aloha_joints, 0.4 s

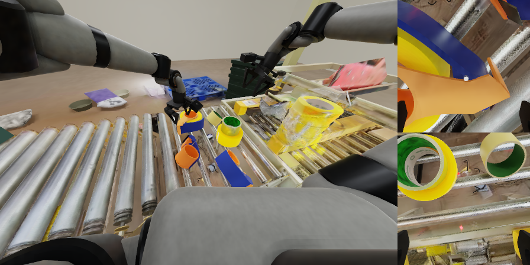R joints 25 147 63 -96 73 11 -84, 535 -162 225, -5 37 -93, 99 15 0, 89. L joints -99 39 -95 -83 16 -3 -68, 504 138 92, -2 -1 -100, -84 55 1, 89. Torso joints 393. Base. Camera 60 61 417, 72 -2 -69, 0 -100 2
[-1.724, 0.672, -1.653, -1.448, 0.273, -0.049, -1.195, 0.99, 0.440, 2.563, 1.107, -1.683, 1.270, 0.198, -1.463, 0.99, 0.393, 0.000, 0.000, 0.000]

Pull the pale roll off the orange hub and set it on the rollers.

[-1.880, 0.751, -1.623, -1.534, 0.364, -0.050, -1.316, 1.00, 0.440, 2.563, 1.107, -1.683, 1.270, 0.198, -1.463, 1.00, 0.393, 0.000, 0.000, 0.000]
